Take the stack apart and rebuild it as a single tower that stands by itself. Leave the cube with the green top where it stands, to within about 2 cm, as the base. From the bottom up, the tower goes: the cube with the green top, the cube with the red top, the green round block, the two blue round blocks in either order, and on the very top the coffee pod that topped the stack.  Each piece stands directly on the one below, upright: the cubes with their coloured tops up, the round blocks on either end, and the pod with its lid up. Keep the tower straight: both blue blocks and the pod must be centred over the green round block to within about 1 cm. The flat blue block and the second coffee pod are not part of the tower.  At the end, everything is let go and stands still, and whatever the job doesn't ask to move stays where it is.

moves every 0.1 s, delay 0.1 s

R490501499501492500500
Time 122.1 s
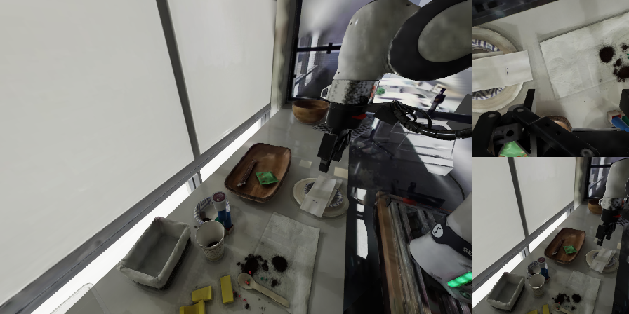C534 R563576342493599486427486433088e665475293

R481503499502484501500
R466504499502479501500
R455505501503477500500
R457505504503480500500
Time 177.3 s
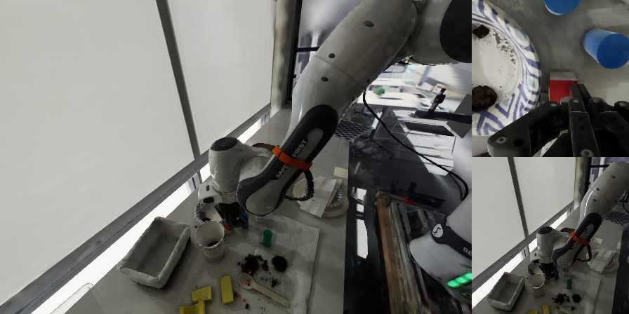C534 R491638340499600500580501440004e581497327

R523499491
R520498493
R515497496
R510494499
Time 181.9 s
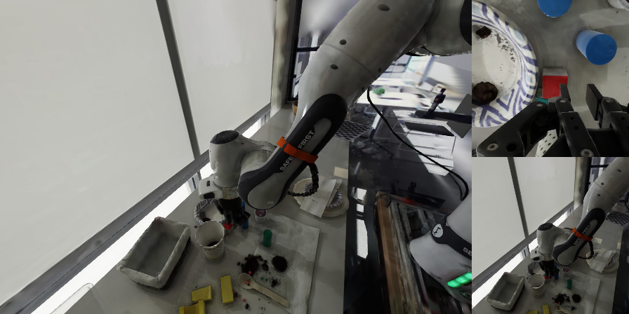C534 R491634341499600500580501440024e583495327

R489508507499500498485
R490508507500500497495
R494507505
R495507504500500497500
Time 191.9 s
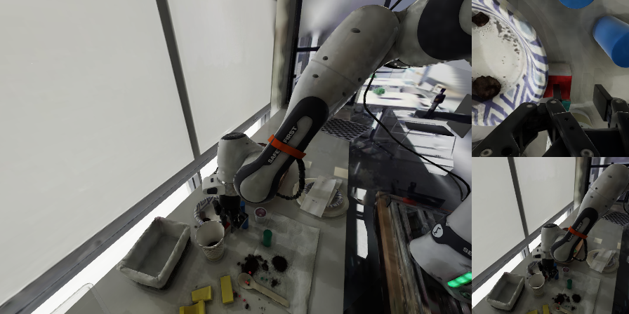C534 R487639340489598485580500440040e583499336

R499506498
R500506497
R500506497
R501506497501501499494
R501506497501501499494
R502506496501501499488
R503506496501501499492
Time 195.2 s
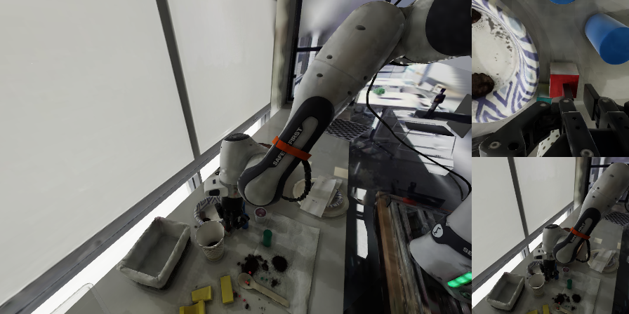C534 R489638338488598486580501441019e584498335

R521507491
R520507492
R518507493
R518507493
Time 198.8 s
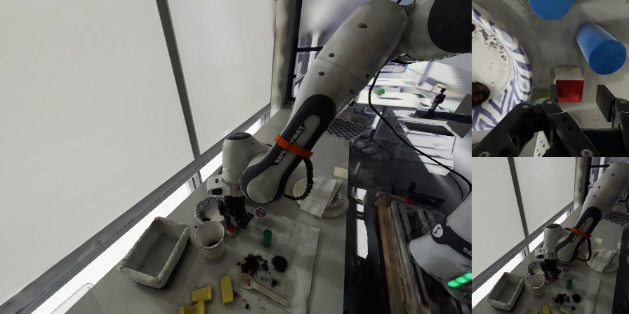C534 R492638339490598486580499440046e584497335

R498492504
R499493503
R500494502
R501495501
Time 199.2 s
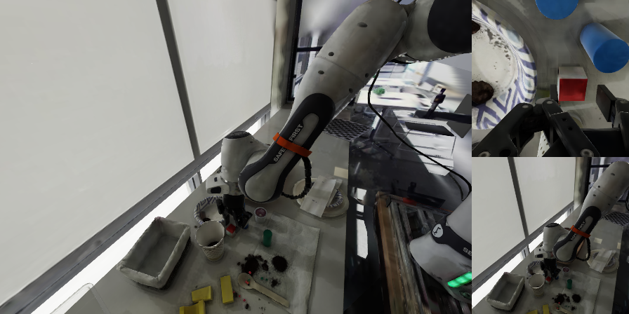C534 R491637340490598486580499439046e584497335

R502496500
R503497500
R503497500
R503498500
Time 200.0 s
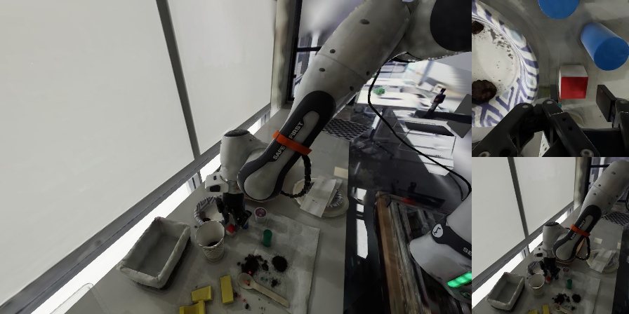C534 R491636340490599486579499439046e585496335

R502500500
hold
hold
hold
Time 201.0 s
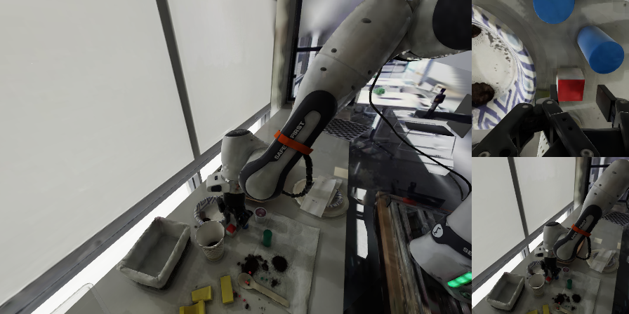C534 R492637340491599486579499439046e585496335

R493516500
R493518499
R492517499
R491517499
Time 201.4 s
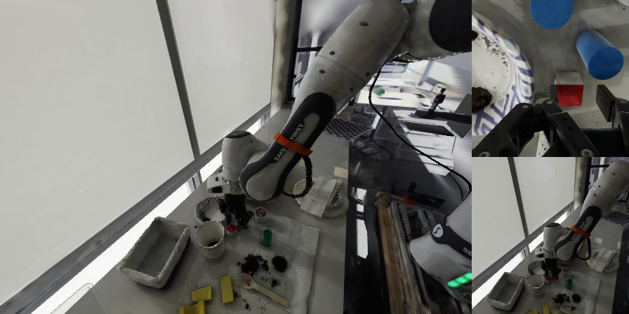C534 R493639340492599486579498439046e585497335

R490516500
R489514500
R489512501
R488510501
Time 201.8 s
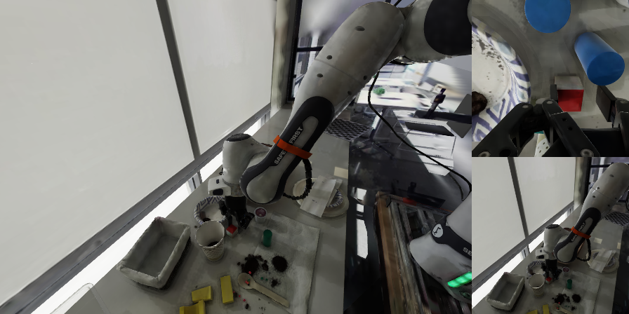C534 R493640340492599486579498439046e584498335

R488509501
R488509501
R488509501
R489509500
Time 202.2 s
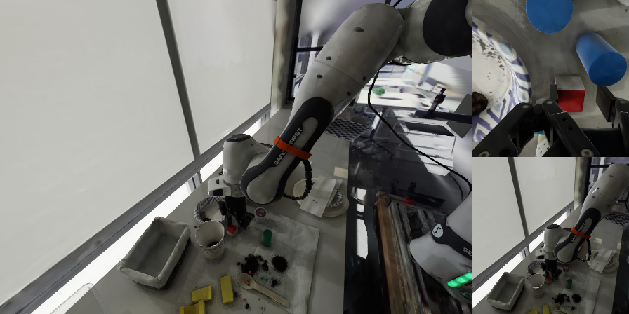C534 R492641340491599486579499439046e583498336

R492507500
R494505500
R497501501
hold
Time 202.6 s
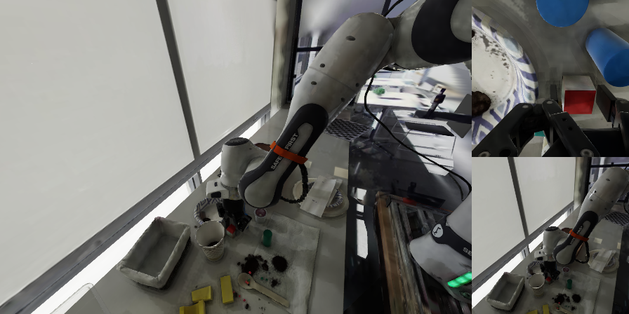C534 R490643340490599486579499439046e582500336

R501498501
R502498500
R503498499
R503498499
R503498499
R503498499
R503498499
R503498499
R503498499500499500460
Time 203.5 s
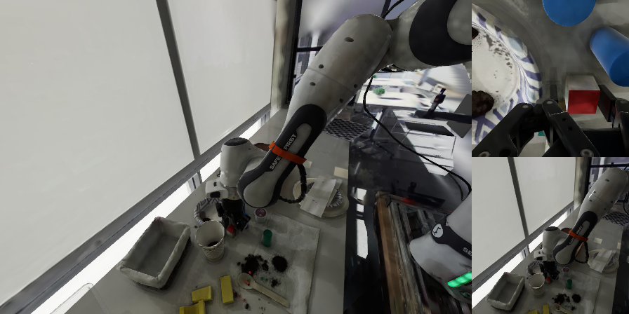C534 R490643340490599486579500439046e582501336

R503498499500499500460
R503498499500499500460
R503498499500500500467
R502498500500500500470
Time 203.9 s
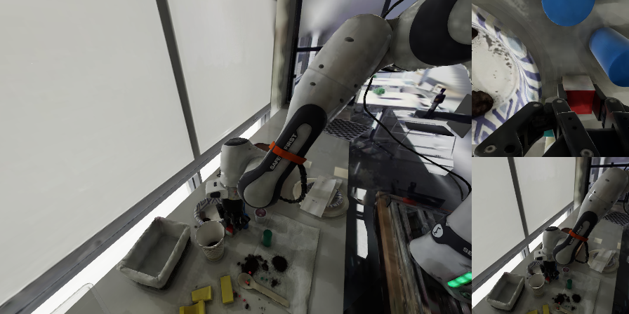C534 R490643340490599486579499439030e582501336

R501498500500500500470
R500498500500500500470
hold
hold
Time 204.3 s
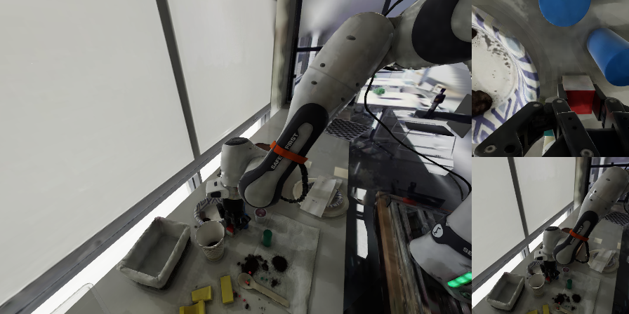C534 R490642340490599486580500439030e582500336

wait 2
R501489500500499500490
R501477500500497500490
R501459500500493500490
R502445500499488499490
R492455498499485499490
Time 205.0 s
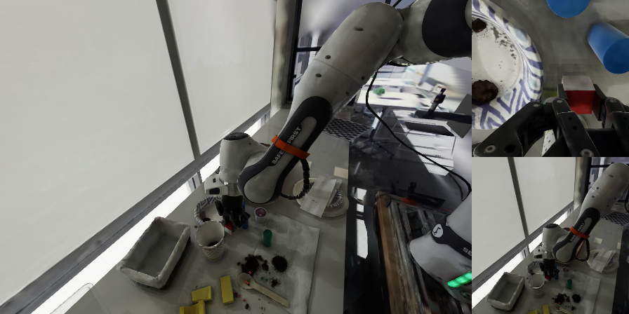C534 R489632340490599486583501444030e585496335

R485471497499485499490
R478489496499487499490
R478507496498488499490
R480516497498489499490
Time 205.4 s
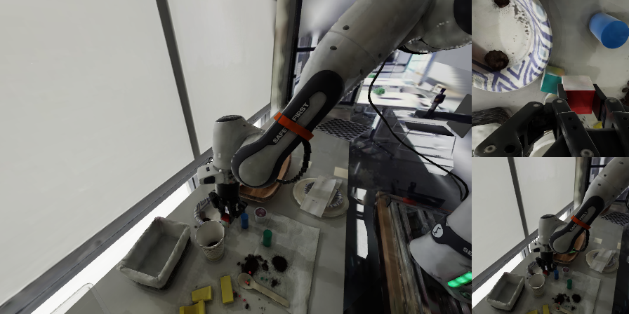C534 R486626339492599486589501454030e587494334

R482522498498490499490
R484522498498491499490
R485519498498492499490
R485517498498492499490
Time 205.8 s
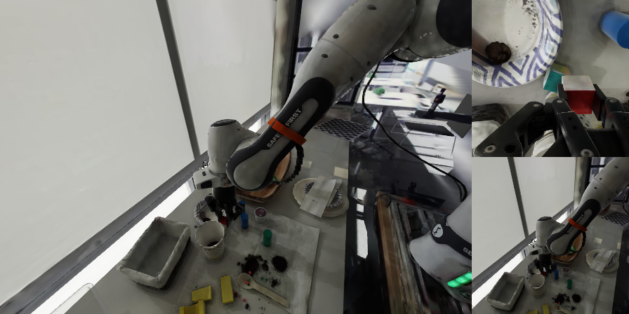C534 R484629338493599486591501459030e585497335

R486516498498492499490
R487516498498492499490
R488514499498494499490
R489511499498495500490
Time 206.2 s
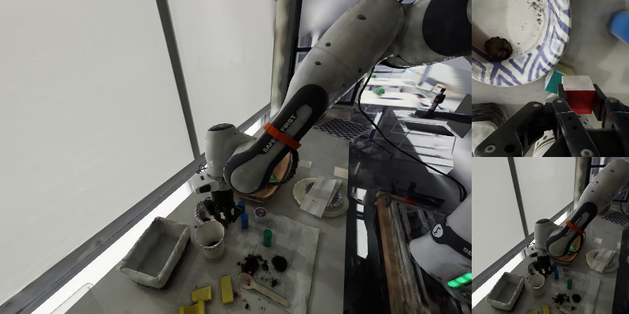C534 R483632338494599485593500464030e583499336

R490509500499497500490
R491507500499497500490
R491506500
R491506500
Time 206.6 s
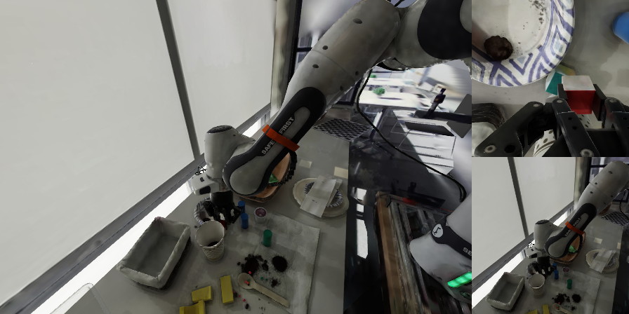C534 R483633338494599485594501466030e582500337

R492506500
R494506500
R496504500
R498501500
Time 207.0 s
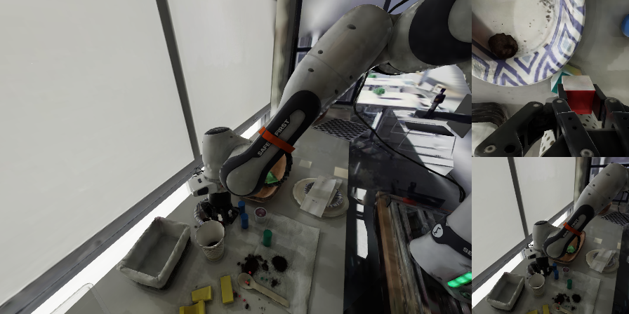C534 R481635338494598484594500467030e581502337

hold
R501498499
R502498499
R502498500
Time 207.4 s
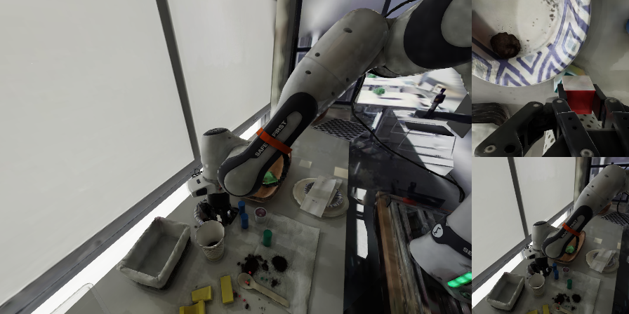C534 R480635338494598483595500467030e580503338

R503498500
R503498500
R503498500
R503499500
R503499500
R503499500500500499516
R503498500500500499516
R502498500500500500516
R501498501500501500509
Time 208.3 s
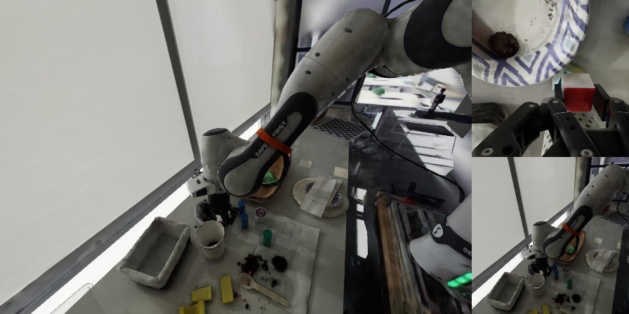C534 R480635338495598483595499467045e581503338

hold
hold
hold
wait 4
R501487503500501500515
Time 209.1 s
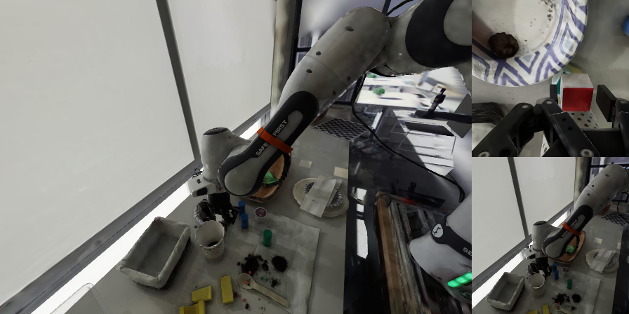C534 R481634338495599484595500467046e581502337

R502474507500500500515
R517461507502500499527
R531452506503500499518
R543464497503500499526
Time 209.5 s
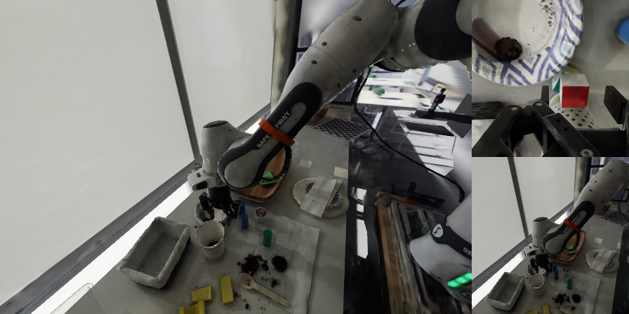C534 R483627341495599486594500467067e585497336

R551479489503500499520
R555494482503500499512
R541501483
R537505483502501501500
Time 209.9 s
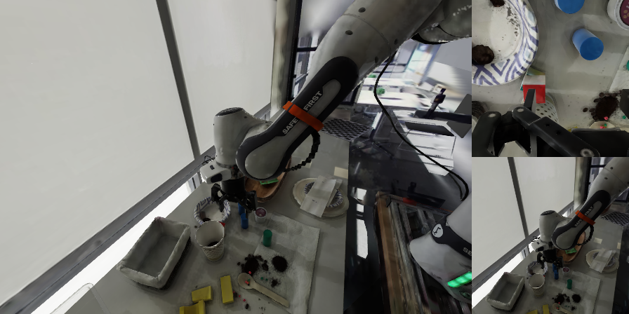C534 R498622339499599490595497468088e593488332

R536506483502501502500
R538507482503501502500
R527504486503501503500
R526504487503500503500
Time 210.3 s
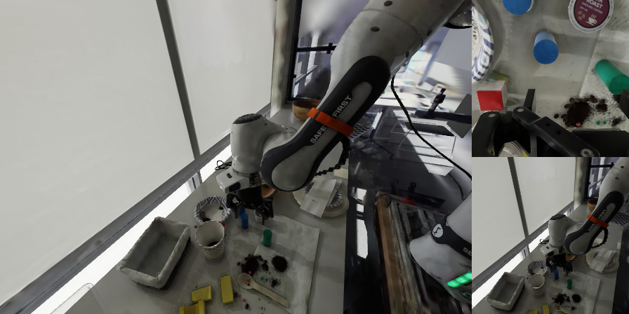C534 R510625335501600491594496467088e598484328

R523504488504500503500
R522506488504500503500
R514504490504500503500
R509506492504499503500
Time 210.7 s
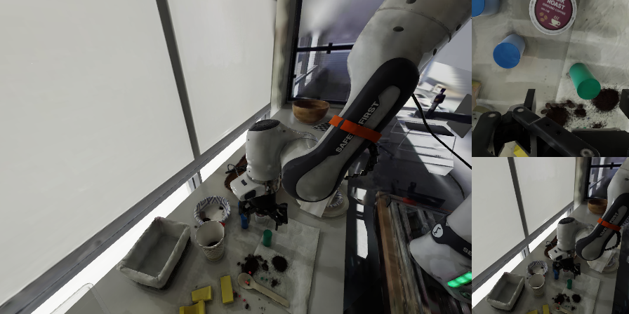C534 R520628331502600494594496466088e601481325

R504508495505499503500
R501509497505499503500
R499510497504499503500
R496509497503499503500
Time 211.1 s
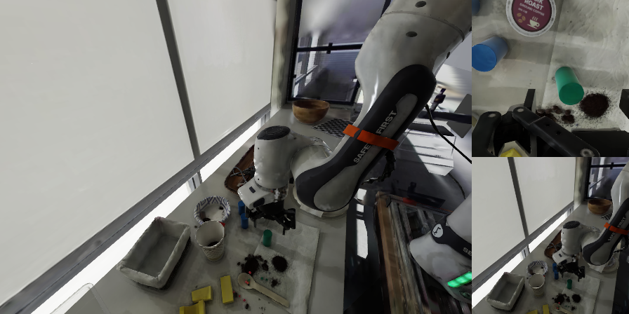C534 R523630330503600497594496467088e601480324

R493509498502499503500
R491509499502499503500
R490511499502499503500
R489512498501499504500
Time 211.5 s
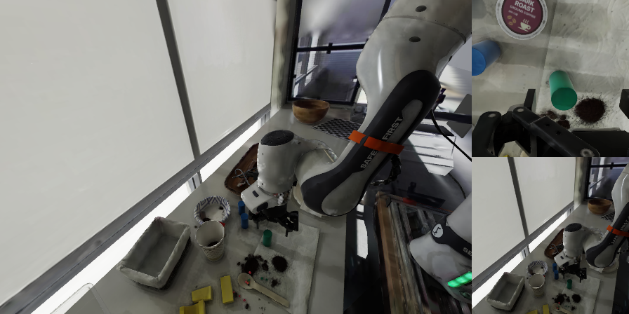C534 R525631330503600500594497467088e601480324

R488511497501499504500
R487510497500499504500
R486508497500499503500
R486507497500499503500
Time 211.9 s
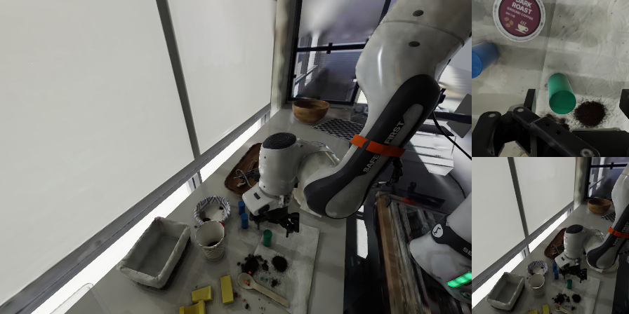C534 R525633330503600500594497467088e600481324

R486506498500499503500
R486506498500499503500
R487506498
R489505499
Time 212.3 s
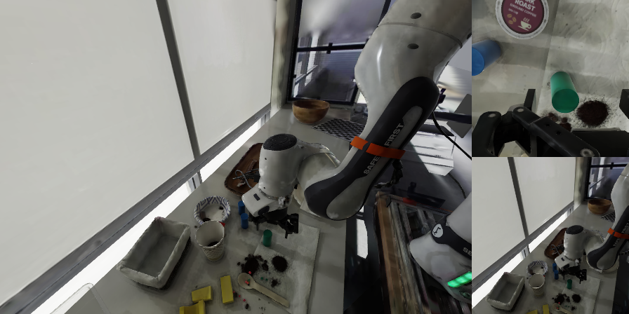C534 R524633330501600501594499467088e599481324

R492503500
R495501501
R498499501
hold
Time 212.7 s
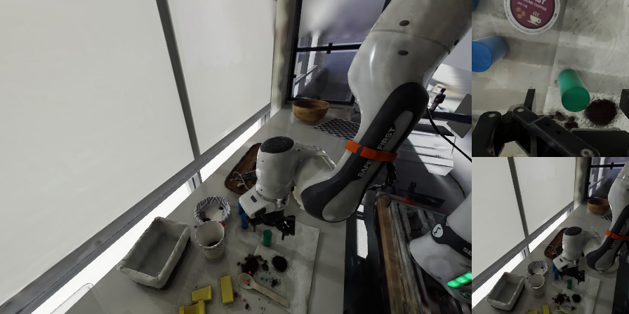C534 R521634330500600500594500467088e598483325

R501498500
R502498500
R502498500
R502498500
R502498500
R502498500
R502498500
R502498500
R502499500500500500460
R502499500500500500460
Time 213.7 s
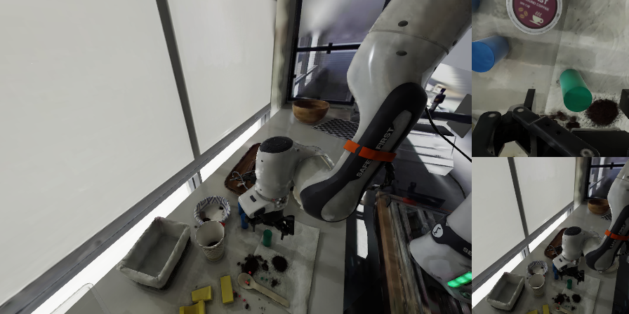C534 R521634330500600500594500467080e598483325

R502499500500500500460
R502499500500500500460
R502499500500500500460
R502499500500500500460
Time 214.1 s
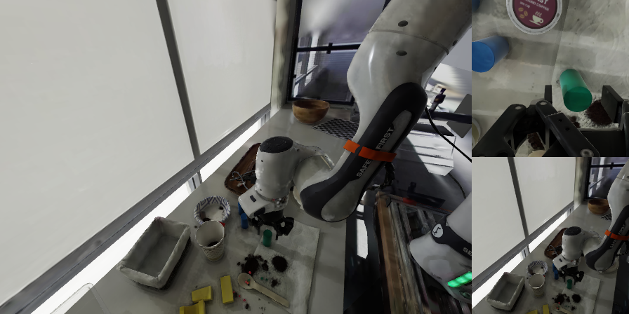C534 R521634330500600500594500467042e598483325

R502499500500500500460
R502499500500500500463
R502499500500500500471
R501499500500500500471
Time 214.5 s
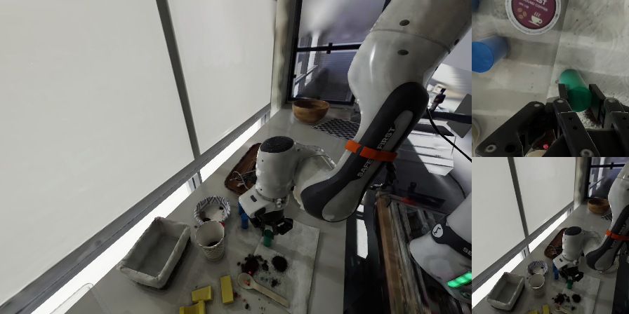C534 R522634330500600500595500467029e598482324

R500499500500500500471
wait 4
R497488500
R495475501
R480460506
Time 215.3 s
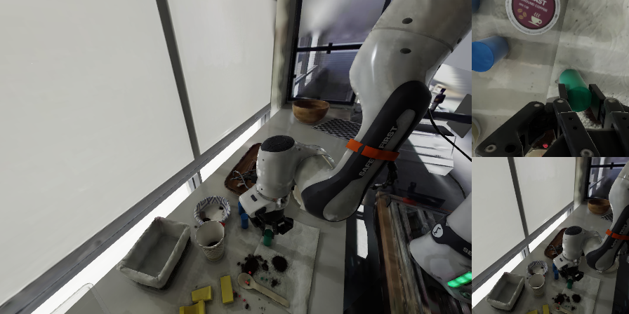C534 R521632330500600501594501467029e600481324

R466450510
R456453513
R451463513
R451474512497499499490
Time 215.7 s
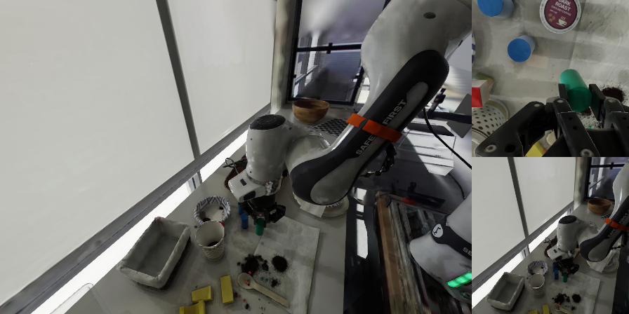C534 R512618334499600503594502466029e603479322

R462488507497499498490
R460494506496499498490
R457497506496499498490
R450496507496499498490
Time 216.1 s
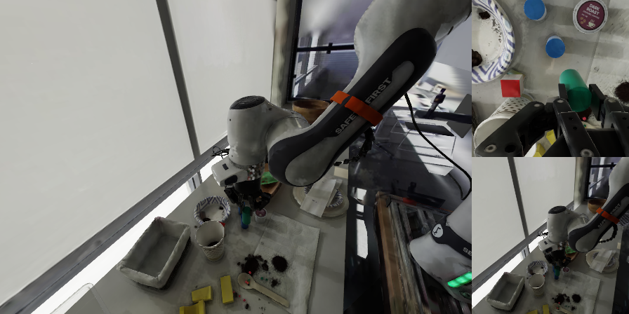C534 R502611337498600503594503466029e601480323

R459499504496499498490
R457504504496498498490
R458510503497498498490
R458512503497498497490
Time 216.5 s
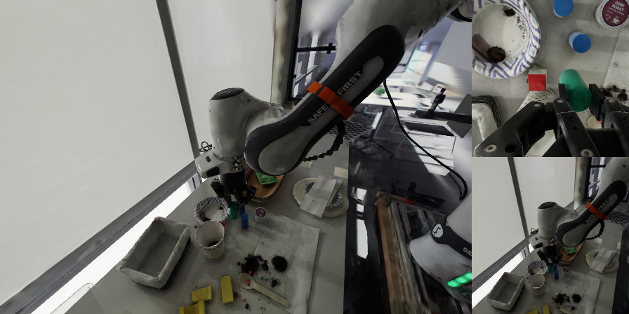C534 R491608339498600502594502466029e595484326

R466513503498498497490
R473519502498498497490
R479522501499498498490
R482524501
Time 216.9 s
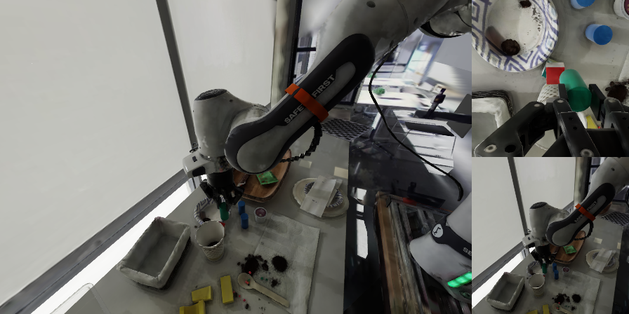C534 R485610339499600500594501466029e591488328

R484523500
R485521501
R486520500
R488520500
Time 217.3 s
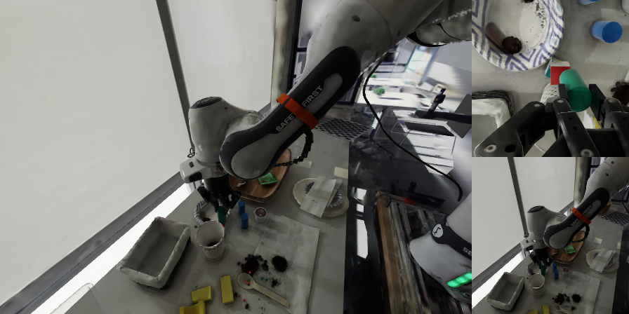C534 R484613338500600499594500466029e588491329

R489520500
R489519500
R489517501
R489514502
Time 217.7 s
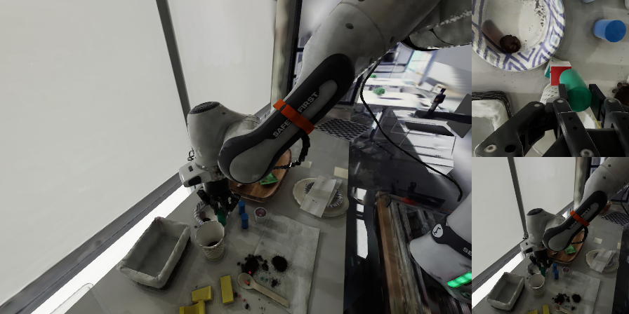C534 R484616338501600499594499467029e587492329

R489512502
R489512502
R490511501
R492509500
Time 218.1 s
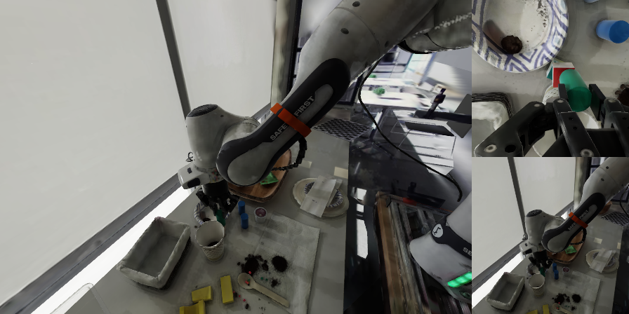C534 R482618338501600500595499467029e585494329

R495505500
R498501501
R500498501
R502497501
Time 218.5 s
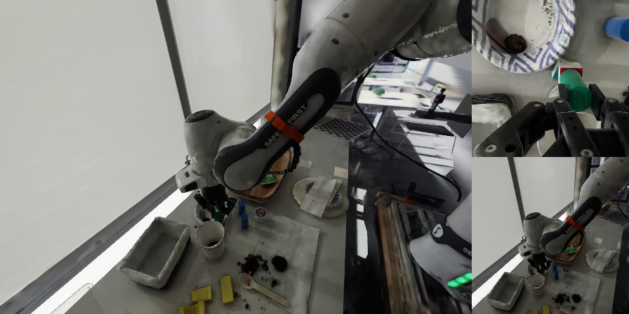C534 R480620338500600500594500467029e584495329

R502497500
R503498500
R503498500
R503498500
R503498500
R503498500
R503498500
R503498500500500500516
R503498500500500500516
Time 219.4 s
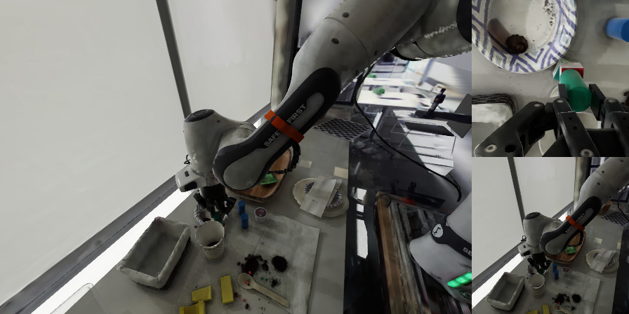C534 R480619338500600500594500467032e584495329

R503498500500500500516
R503499499500500499509
R503500499
R503501499
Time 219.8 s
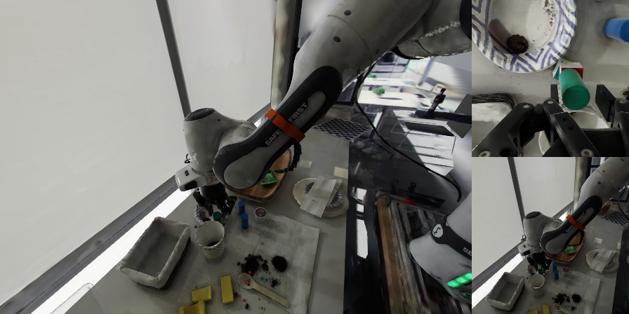C534 R480619338500600500594500467045e584495329

R502501500
hold
hold
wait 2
R501488501500500500516
